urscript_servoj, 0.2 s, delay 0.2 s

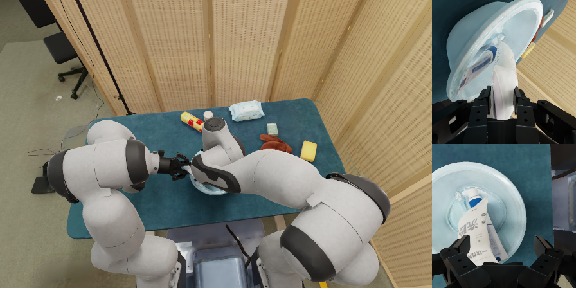R joints 10 -16 26 -149 10 135 78, 339 -5 202, 0 0 -100, -100 7 0, 85. L joints -8 11 17 -148 -76 105 -16, 387 105 145, 3 -93 -37, 64 -27 72, 27. Camera -134 0 1126, 55 -1 -83, -4 -100 -1
servoj([0.1760, -0.2764, 0.4589, -2.6083, 0.1722, 2.3533, 1.3589]) # right
rq_move(0) # right
servoj([-0.1371, 0.1863, 0.3017, -2.5910, -1.3314, 1.8249, -0.2718]) # left
rq_move(175) # left

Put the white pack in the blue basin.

servoj([-0.1373, 0.2788, 0.2751, -2.5238, -1.3969, 1.8020, -0.2152]) # left
rq_move(254) # left
